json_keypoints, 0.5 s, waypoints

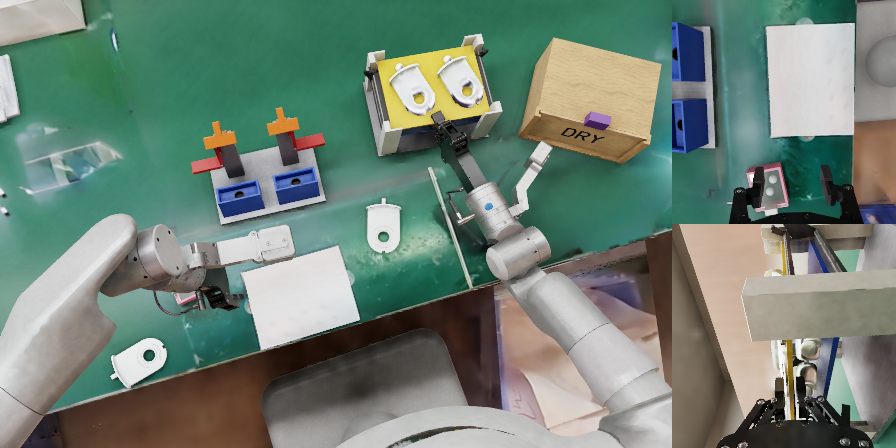R 499 -259 96, 99 14 0, 0 0 -100, 11. L 349 144 148, 0 -25 -97, -100 5 -1, 54. Camera 173 37 1036, 22 -8 -97, -33 -94 0
{"right": {"points": [379.9, -275.1, 95.3, 498.8, -258.9, 111.0, 498.8, -258.9, 80.2]}, "left": {"points": [349.9, 173.1, 263.9, 312.6, 145.6, 147.2, 386.3, 141.6, 148.0]}}

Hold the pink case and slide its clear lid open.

{"right": {"points": [339.5, -273.7, 94.9, 456.4, -250.5, 142.5, 458.8, -254.3, 52.0]}, "left": {"points": [340.4, 193.5, 249.4, 328.7, 156.8, 133.5, 373.7, 167.8, 134.7]}}
